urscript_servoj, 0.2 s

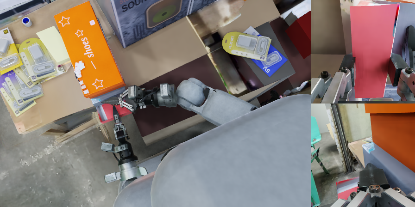R joints -64 72 -5 85 7 10 -34, 357 146 84, 33 93 -18, 94 -33 0, 0. L joints 88 -71 4 -78 -111 -23 48, 329 123 25, 99 -13 -2, 2 0 100, 36. Camera 105 62 1060, 18 -8 -98, -39 -92 0
servoj([-1.1142, 1.2515, -0.0919, 1.4897, 0.1232, 0.1813, -0.5894]) # right
rq_move(255) # right
servoj([1.5287, -1.2395, 0.0756, -1.3546, -1.9452, -0.4081, 0.8443]) # left
rq_move(150) # left

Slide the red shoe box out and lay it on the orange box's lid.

servoj([-1.1200, 1.2504, -0.0926, 1.5020, 0.1167, 0.1656, -0.5768]) # right
servoj([1.5276, -1.2390, 0.0759, -1.3557, -1.9444, -0.4084, 0.8414]) # left
rq_move(254) # left
